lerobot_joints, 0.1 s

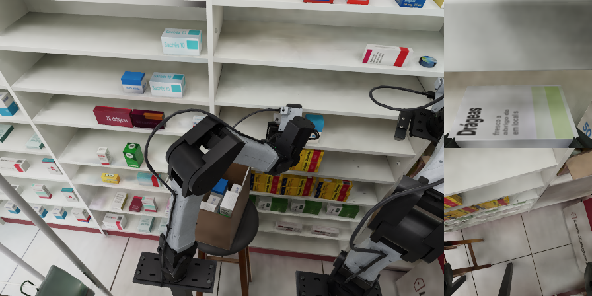R joints -32 80 101 -84 -8 -16, 259 -347 406, 45 -11 -89, -25 -97 -1, 98. L joints -46 105 60 23 -44 -15, 422 -56 274, 96 0 -27, 0 -100 0, 63. Camera -265 55 886, 68 8 -73, 12 -99 0
{"right_j1.pos": -32.5, "right_j2.pos": 80.4, "right_j3.pos": 100.5, "right_j4.pos": -83.9, "right_j5.pos": -8.4, "right_j6.pos": -15.7, "right_grip.pos": 100, "left_j1.pos": -45.7, "left_j2.pos": 104.9, "left_j3.pos": 60.1, "left_j4.pos": 23.3, "left_j5.pos": -43.7, "left_j6.pos": -14.9, "left_grip.pos": 64}

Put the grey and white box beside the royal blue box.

{"right_j1.pos": -32.5, "right_j2.pos": 80.4, "right_j3.pos": 100.5, "right_j4.pos": -83.9, "right_j5.pos": -8.4, "right_j6.pos": -15.7, "right_grip.pos": 100, "left_j1.pos": -45.7, "left_j2.pos": 104.9, "left_j3.pos": 60.1, "left_j4.pos": 23.3, "left_j5.pos": -43.7, "left_j6.pos": -15.0, "left_grip.pos": 64}
